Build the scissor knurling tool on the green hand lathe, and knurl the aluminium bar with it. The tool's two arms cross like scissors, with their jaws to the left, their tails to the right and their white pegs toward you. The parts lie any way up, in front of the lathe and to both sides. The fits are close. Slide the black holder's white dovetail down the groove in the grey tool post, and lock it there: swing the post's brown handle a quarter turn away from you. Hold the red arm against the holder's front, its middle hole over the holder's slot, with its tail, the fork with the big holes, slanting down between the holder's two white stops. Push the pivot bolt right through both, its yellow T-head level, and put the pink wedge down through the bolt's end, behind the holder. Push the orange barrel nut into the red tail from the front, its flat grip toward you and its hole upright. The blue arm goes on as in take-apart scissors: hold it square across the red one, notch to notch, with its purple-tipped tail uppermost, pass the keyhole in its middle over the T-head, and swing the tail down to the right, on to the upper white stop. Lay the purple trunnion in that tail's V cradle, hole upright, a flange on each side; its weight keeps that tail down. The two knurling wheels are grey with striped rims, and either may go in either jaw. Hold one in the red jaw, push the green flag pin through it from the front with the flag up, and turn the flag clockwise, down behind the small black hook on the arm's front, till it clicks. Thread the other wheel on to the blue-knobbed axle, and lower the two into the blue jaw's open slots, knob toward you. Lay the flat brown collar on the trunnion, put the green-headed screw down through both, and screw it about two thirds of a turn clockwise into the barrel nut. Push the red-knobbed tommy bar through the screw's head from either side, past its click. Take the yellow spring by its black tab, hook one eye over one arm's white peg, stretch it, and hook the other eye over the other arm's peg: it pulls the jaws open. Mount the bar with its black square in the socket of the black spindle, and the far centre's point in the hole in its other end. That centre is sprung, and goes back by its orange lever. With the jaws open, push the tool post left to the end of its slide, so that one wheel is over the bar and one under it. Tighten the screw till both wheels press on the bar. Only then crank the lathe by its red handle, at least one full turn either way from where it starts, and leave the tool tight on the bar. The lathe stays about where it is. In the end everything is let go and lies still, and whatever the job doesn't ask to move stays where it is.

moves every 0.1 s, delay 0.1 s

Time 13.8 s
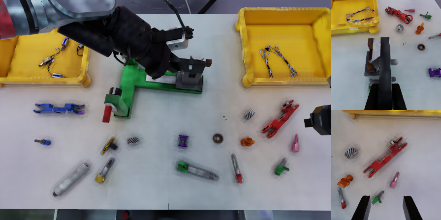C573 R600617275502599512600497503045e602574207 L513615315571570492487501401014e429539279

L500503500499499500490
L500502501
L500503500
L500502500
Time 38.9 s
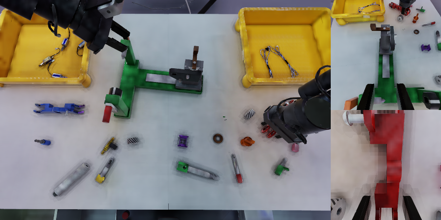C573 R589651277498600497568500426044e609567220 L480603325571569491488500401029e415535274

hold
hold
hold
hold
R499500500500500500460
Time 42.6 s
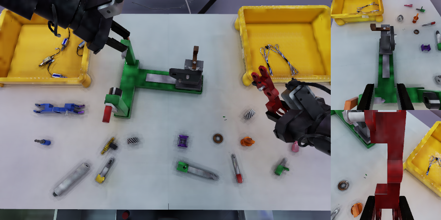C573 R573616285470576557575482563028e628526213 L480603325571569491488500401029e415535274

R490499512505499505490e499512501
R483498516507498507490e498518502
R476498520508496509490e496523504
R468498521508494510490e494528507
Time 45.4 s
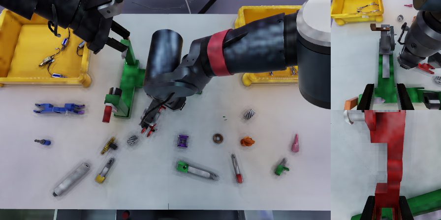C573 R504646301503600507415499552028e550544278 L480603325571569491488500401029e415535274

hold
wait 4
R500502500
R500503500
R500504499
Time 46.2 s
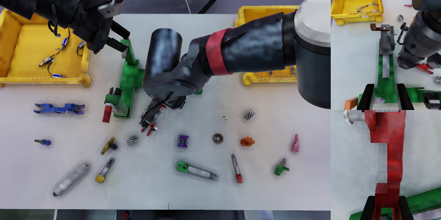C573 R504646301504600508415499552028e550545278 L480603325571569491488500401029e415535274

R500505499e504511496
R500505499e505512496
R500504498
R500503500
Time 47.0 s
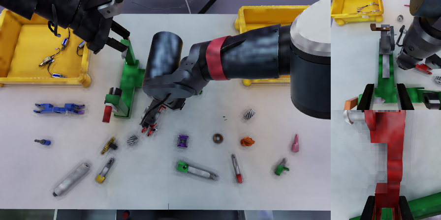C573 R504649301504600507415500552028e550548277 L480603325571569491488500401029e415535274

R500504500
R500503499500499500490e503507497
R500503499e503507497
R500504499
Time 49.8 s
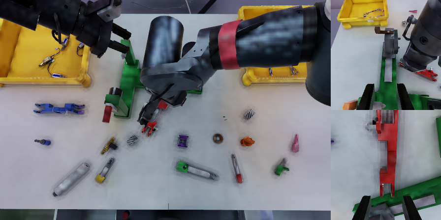C573 R503639301503600507414499551044e554543279 L481605326579562500497504400029e410539270

L497508498502487490500e480513480
L492509498502484491500e478513476
L486511498502482492500e477512473
L480512497501481494500e477510471
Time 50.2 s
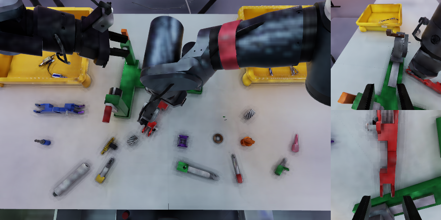C573 R503639301503600507414499551044e554543279 L479608326584552518518507402029e403543262

L473515495500479496500e477507469
L467516493499477499500e477504467
L461520488497477502500e478501465
L457521482496478504500e479498465
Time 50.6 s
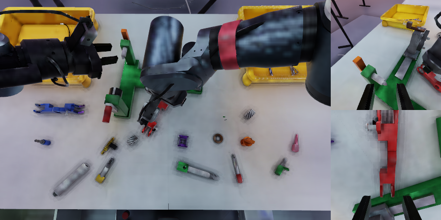C573 R503639301503600507414499551044e554543279 L466614325575548545549506413029e393546249

L454525475493479507500e481494466
L453525468491480510500e483490468
L453525462490482511500e485487470
L456524455488485512500e487485472
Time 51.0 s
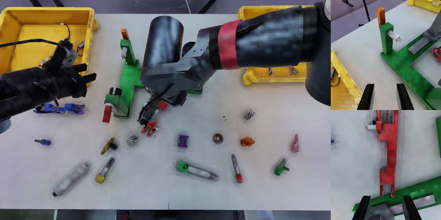C573 R503639301503600507414499551044e554543279 L447624315551562560573506432029e386543236

L459523449486487513500e489484474
L463519445485489514500e491483478
L467516442484492514500e493482481
L473512442484494512500e494482485
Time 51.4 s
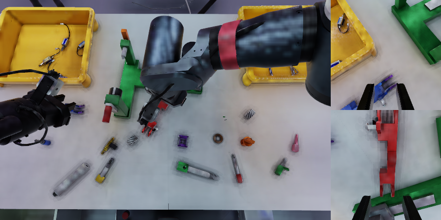C573 R503639301503600507414499551044e554543279 L427634291523583550583510445029e381535225

L477508444485496511500e496484488
L481504449486498510500e497485490
L486502455487499508500e498488493
L490500463490499507500e499490495
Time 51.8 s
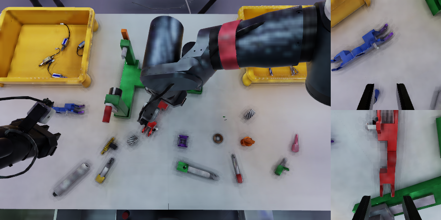C573 R503639301503600507414499551044e554543279 L419637271509594534584512447029e380530221

L493499473493500505500e499493497
L497499485496501502500e499496498
L500499495e500498500
hold
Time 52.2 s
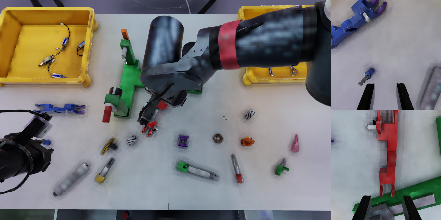C573 R503639301503600507414499551044e554543279 L416637262503597526583512446029e379527220

hold
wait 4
L503502498499499500500e500505499
L512507492497497499500e501516494
L528512485496496498500e504532488
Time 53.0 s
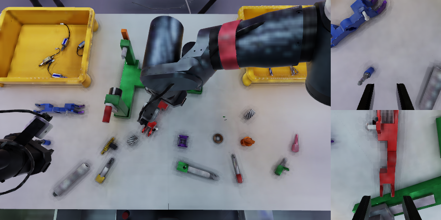C573 R503639301503600507414499551044e554543279 L418638260502597524584511447029e380531218

L541513480494495497500e508544484
L552512477492495495500e514551482
L558509476491495494500e520553483
L560504476491497493500e524551485
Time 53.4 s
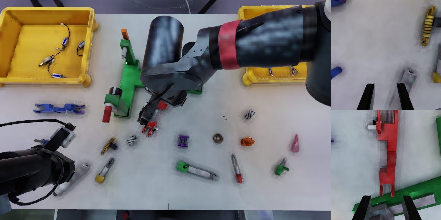C573 R503639301503600507414499551044e554543279 L436643250504599512588503453029e385548213

L555499479492499493500e525544487
L544496484493500494500e522534491
L528496491496500496500e515521495
L513498498e507509498
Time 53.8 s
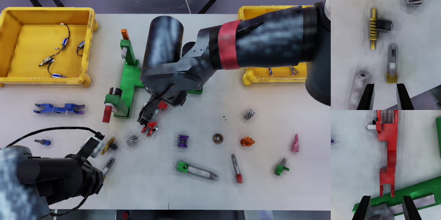C573 R503639301503600507414499551044e554543279 L452642244510599503588492454029e392562209

L504500500
hold
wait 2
L502504500
L502508500500501500500
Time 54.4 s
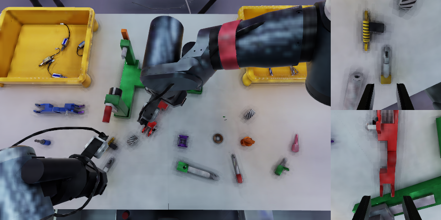C573 R503639301503600507414499551044e554543279 L454642243512599503588491454029e394564208

L501510500
L501509500500501500500
L501507500
L500507500
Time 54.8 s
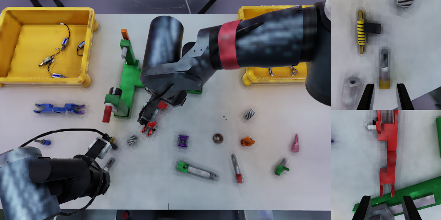C573 R503639301503600507414499551044e554543279 L455645243512599503587491452029e395565208

L500507501
L500506500
L500505501
L500506500
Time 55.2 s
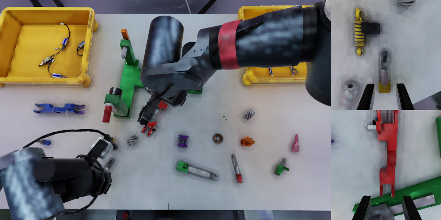C573 R503639301503600507414499551044e554543279 L455647243512599503587491452029e396566208

L499505500
L499505500
L499504500
L500504500
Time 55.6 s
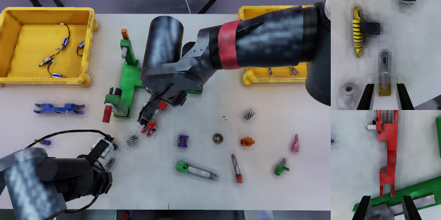C573 R503639301503600507414499551044e554543279 L455649243512599503587491452029e396567208

L500504501
L500504500
L500504500
L499504500
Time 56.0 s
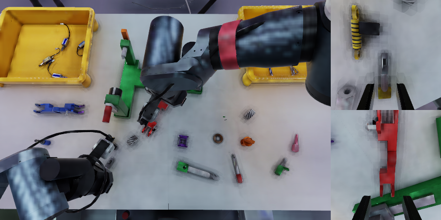C573 R503639301503600507414499551044e554543279 L456650243512599503587491452029e396567208

L499503501
L500503500
L500504500
L499504500
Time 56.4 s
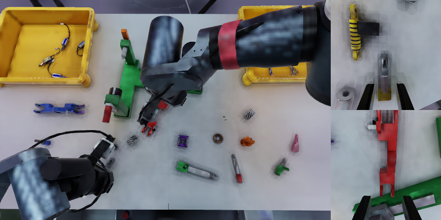C573 R503639301503600507414499551044e554543279 L456651243512599503587491452029e397568208

L499504500
L500503500
L500502500
hold
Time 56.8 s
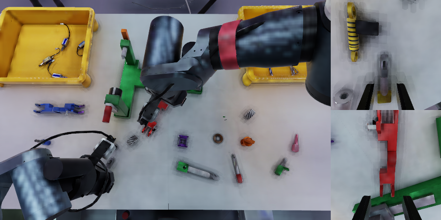C573 R503639301503600507414499551044e554543279 L456651243512599503587491452029e397568208

hold
hold
hold
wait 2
L500500500500501499471
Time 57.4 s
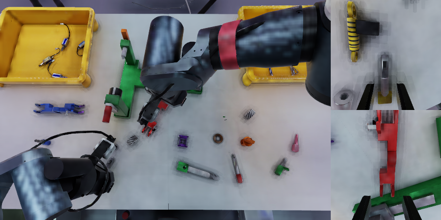C573 R503639301503600507414499551044e554543279 L456652243511599503587491452029e397568208

L500500500500501499471
L498500500500500501486
L498500500500500501489
L499500500500500500489
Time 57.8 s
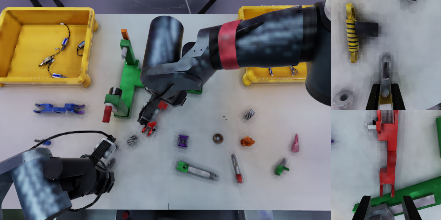C573 R503639301503600507414499551044e555543279 L456652244512599503587491452011e397568208

L499500500500500500489
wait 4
R500499497499500501500e504500500
R498496491496499505500e514501500
R496491483492498511500e527502499
R495483479490498517500e540502497
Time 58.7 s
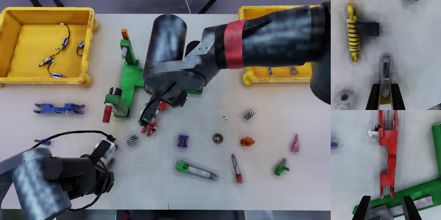C573 R502637297495600501413495549044e561543278 L456652244512599503587491452011e397568208

R496472480491498521500e550501494
R499461483494497523500e557500489
R503451487497496524500e560497483
R508443490501496524500e561493477
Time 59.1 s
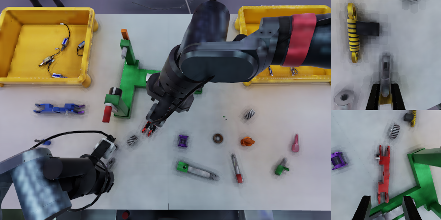C573 R500623291467594491415474546044e579543275 L456652244512599503587491452011e397568208

R514439492506495522500e559488472
R519440490509494519500e554484469
R521444488511494515500e547481468
R520452485512493511500e538480470
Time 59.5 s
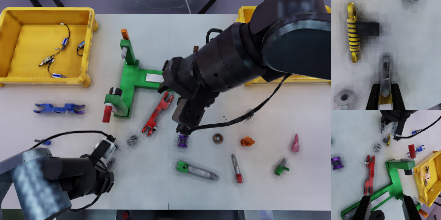C573 R507595286438578496425442531044e603537263 L456652244512599503587491452011e397568208

R517463484511493507500e529482474
R513474486508495504500e520485480
R508486491504497502500e511490488
R503495496e504496495
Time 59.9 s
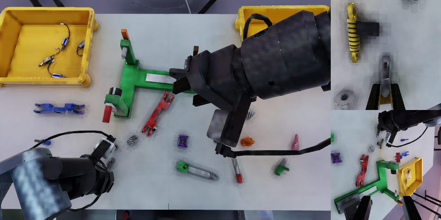C573 R511583281433574500427434518044e613531255 L456652244512599503587491452011e397568208

hold
hold
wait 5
L499478499
L498455499
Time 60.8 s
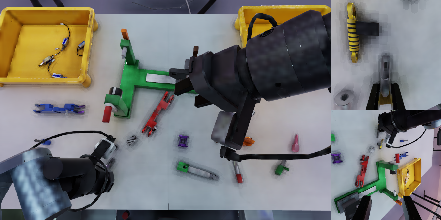C573 R512582280432574500427433517044e614530254 L455649243511599502587491452011e396567208

L500468502
L500491502
hold
L502499501
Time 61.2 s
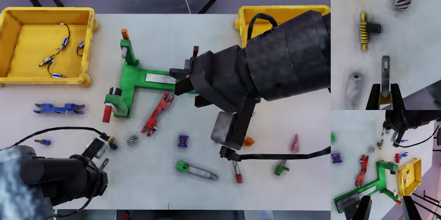C573 R512582280432574500427434517044e614530254 L455641243511599502587491452011e393564209

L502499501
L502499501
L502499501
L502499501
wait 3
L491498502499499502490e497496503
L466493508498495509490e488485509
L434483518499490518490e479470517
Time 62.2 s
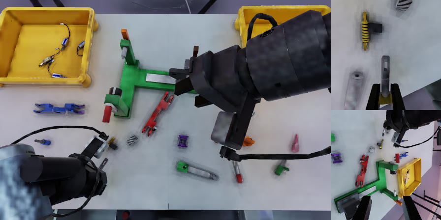C573 R512582280432574500427434517044e614530254 L449640244506600501589494455011e391559211

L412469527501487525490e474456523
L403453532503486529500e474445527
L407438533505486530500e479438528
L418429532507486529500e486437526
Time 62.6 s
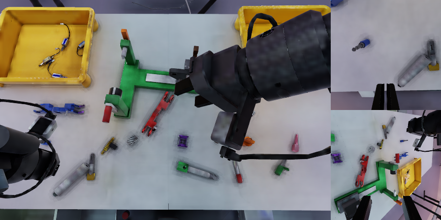C573 R512582280432574500427434517044e614530254 L416625254473596500593526473000e383546219

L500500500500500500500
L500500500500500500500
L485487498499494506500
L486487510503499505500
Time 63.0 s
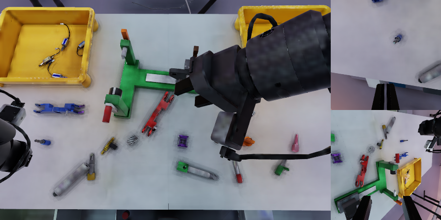C573 R512582280432574500427434517044e614530254 L405615257460592499590539482000e381536223

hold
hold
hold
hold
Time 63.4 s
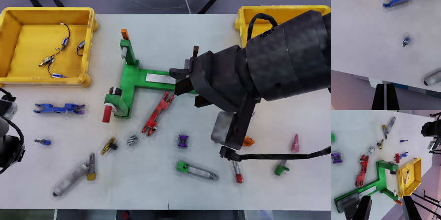C573 R512582280432574500427434517044e614530254 L404614258458591500589542482000e381535224

L506507500500498497500e501507500
L524527499499492490500e506525499
L548548497498485482500e514547499
L570558497497483477500e522559500
L582555496496485476500e529559504
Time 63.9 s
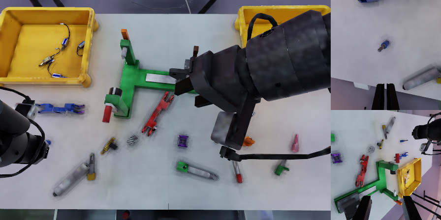C573 R512582280432574500427434517044e614530254 L422630258480598493598520499000e386549224

L578543496495488480500e530548506
L553525497496493487500e522531505
L523510500499498495500e510512502
L504503500
